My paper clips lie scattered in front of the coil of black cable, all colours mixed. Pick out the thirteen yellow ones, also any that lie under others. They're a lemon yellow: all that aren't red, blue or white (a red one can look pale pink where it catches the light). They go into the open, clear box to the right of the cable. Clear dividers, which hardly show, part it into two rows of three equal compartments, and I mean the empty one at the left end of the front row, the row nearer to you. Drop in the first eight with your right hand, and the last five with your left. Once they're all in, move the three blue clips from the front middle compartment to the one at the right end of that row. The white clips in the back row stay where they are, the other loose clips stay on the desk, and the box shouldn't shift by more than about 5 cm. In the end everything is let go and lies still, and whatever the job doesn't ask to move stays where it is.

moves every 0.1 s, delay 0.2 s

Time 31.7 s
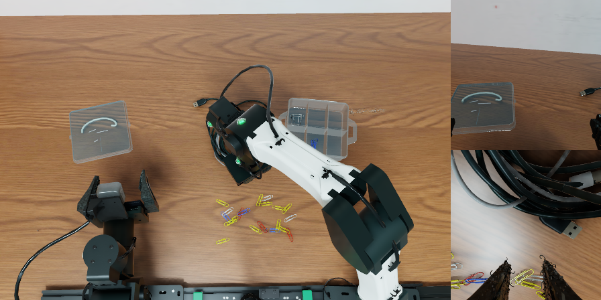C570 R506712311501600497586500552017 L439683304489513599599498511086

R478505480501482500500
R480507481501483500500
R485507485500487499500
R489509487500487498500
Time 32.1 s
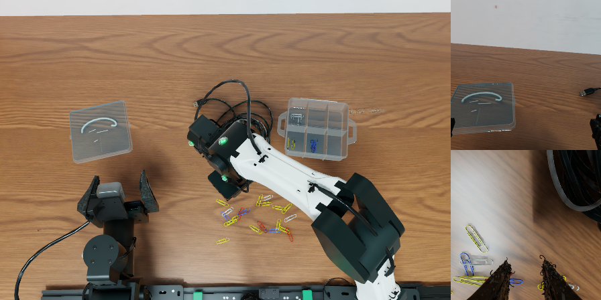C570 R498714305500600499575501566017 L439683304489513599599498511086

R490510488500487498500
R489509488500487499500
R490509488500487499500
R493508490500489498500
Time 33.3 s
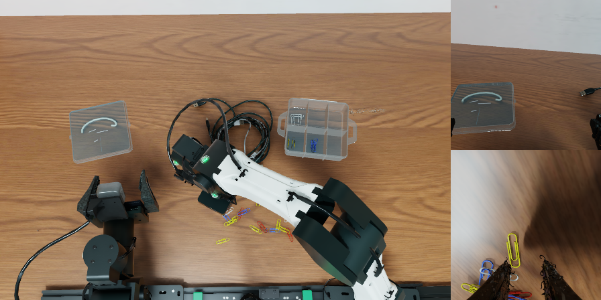C570 R491719299501600498547501588017 L439683304489513599599498511086

R497503494
R497502495
R498501498
hold
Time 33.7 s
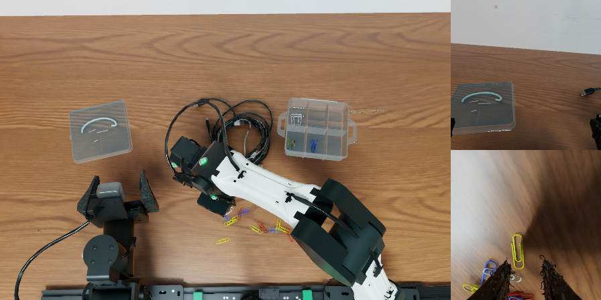C570 R490720298501600498544501590017 L439683304489513599599498511086

hold
hold
hold
hold
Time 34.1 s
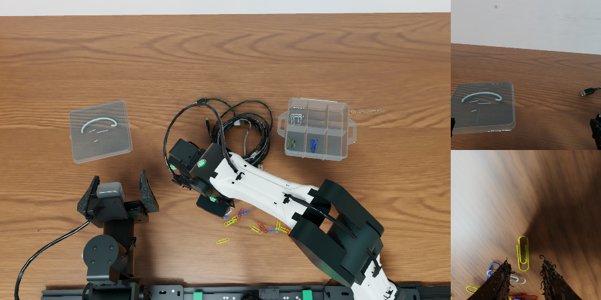C570 R490720297501600498544501590017 L439683304489513599599498511086

R499503499
R499506498
R500508497
R502511496
R502511497
R502508498
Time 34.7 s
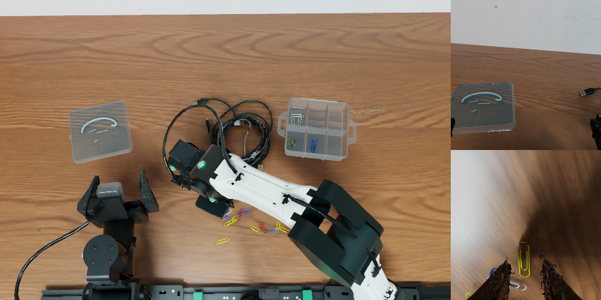C570 R489721297500600498543501590017 L439683304489513599599498511086

R503507498
R502508498
R502507498
R503505498
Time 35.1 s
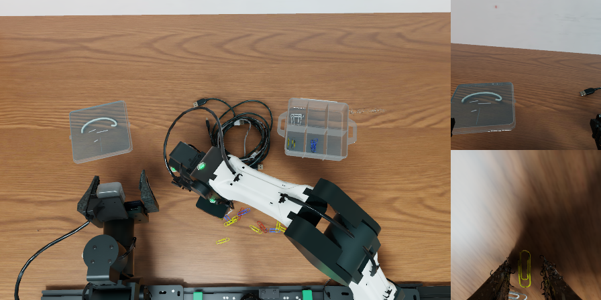C570 R489723297500600498543501590017 L439683304489513599599498511086

R502503498
R502504498
R502503498
R502503498
R502503498
R502503498
R502503498
R502503498
R502503498
R502503498
R502503498500501499482
R502503498500501499482
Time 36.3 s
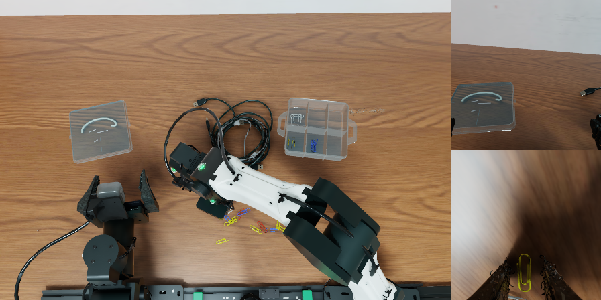C570 R489724297500600498543501590017 L439683304489513599599498511086

R502503498499501499494
R502503497499501499493
R502503497499501499493
R497493502501501501493
R492483505503501504493
R493479504502500503493
R494474504502500503493
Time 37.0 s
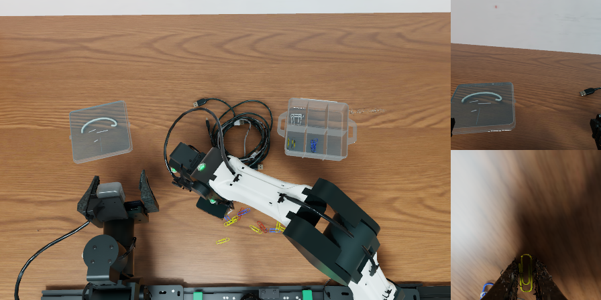C570 R489724297501600499544500590007 L439683304489513599599498511086

R495471503502500502493
R493468505502500503493
R492471506503500504493
R491475507503501505493
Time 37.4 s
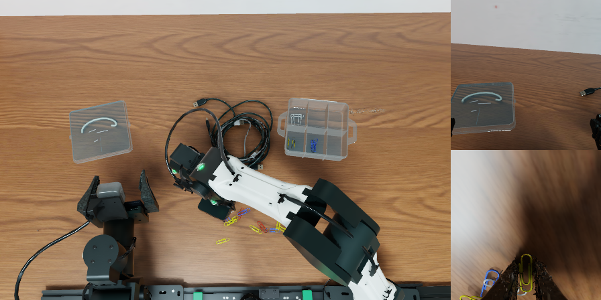C570 R491723296504600497544501590007 L439683304489513599599498511086

R491477507504500505493
R490477508504501506493
R490477508504501506493
R490477508504500506493
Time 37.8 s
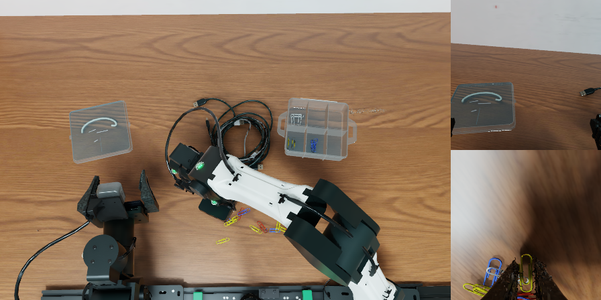C570 R492722295507600495544501590007 L439683304489513599599498511086

R490477508504500506493
R489477508504500506493
R490478508504500506493
R492483506503500505493
R497491503
hold
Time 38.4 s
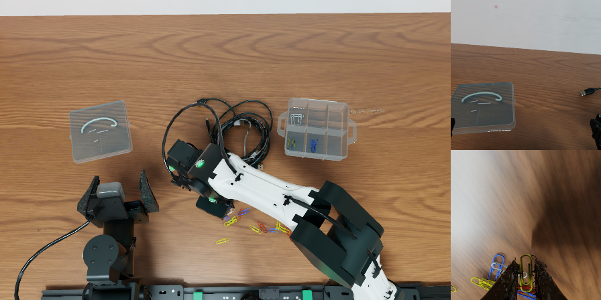C570 R490718297502600498544501590007 L439683304489513599599498511086

R501502500
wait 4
R506498501500508499493
R512494502499516499493
R523488506500523500493
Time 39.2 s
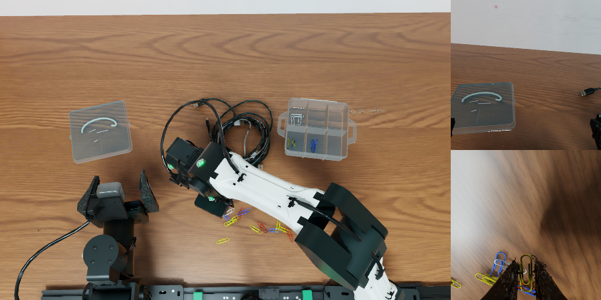C570 R489716297501600499544500590007 L439683304489513599599498511086

R533483513500527500493
R541483517500528500493
R543489519499526499493
R535497512498520498493
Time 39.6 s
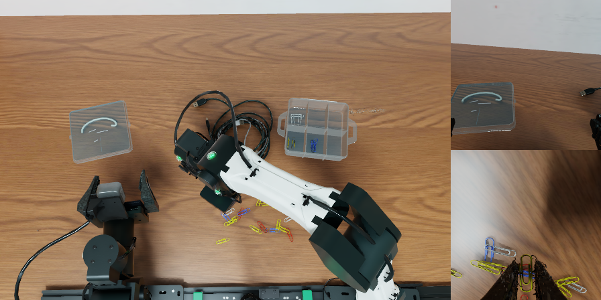C570 R493712299500600499558500582007 L439683304489513599599498511086

R534499513497519497493
R535499515497520498493
R531499515498518498493
R531497519499519499493
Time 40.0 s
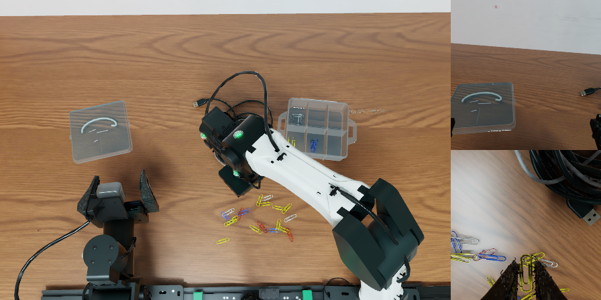C570 R504708306500600500575500566007 L439683304489513599599498511086

R532497521499519499493
R527496520500517500493
R526496524500518500493
R526496527500519500493
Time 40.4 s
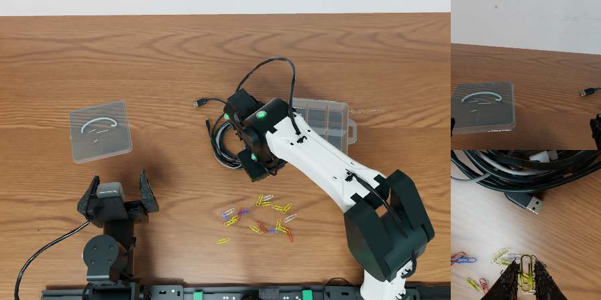C570 R514707312502600497587500550007 L439683304489513599599498511086

R522498525500517500493
R525505526499518499493
R527512526497519498493
R523514522497517498493
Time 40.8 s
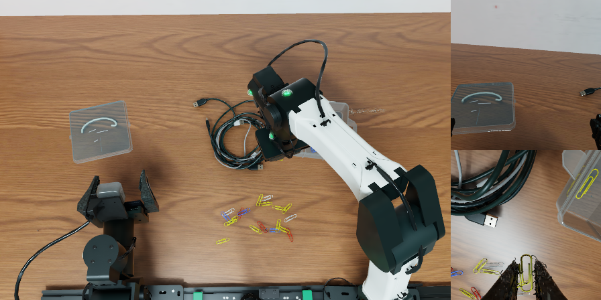C570 R522703321500600500595500532007 L439683304489513599599498511086

R524517522497519498493
R522517521497520499493
R518516516497517499493
R515521512497520499493
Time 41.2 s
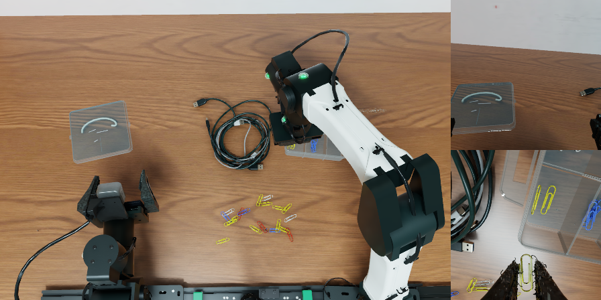C570 R530704329500600500599500513007 L439683304489513599599498511086

R511524509497521499493
R508522506497518499493
R507524504497512499493
R504524502497507499493
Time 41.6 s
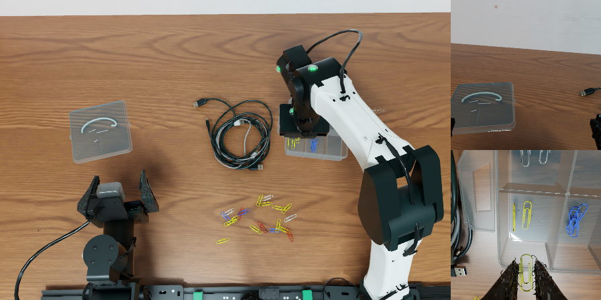C570 R534707333500600499600500495007 L439683304489513599599498511086

R504527500497504499493
R505529497496503498493
R506526494494502498493
R507527493494502498493
